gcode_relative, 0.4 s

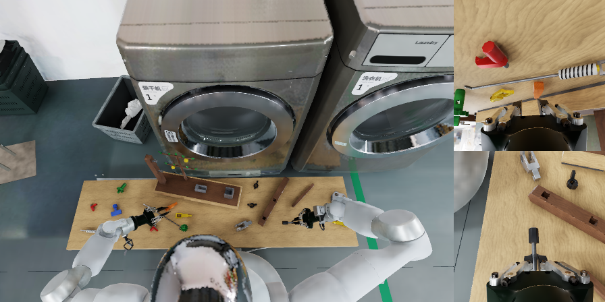R 343 -348 155, 3 52 -86, 100 1 4, 7. L 427 282 143, 45 -75 -48, 85 53 -3, 25. Camera 41 -41 1491, 47 1 -88, -3 -100 -2

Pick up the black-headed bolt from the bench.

T1 G91 G1 X8.5 Y57.9 Z15.0 A1.4 B-4.0 C7.6 S0.0
T2 G91 G1 X-10.3 Y-45.7 Z23.9 A-3.8 B1.4 C4.1 S25.7
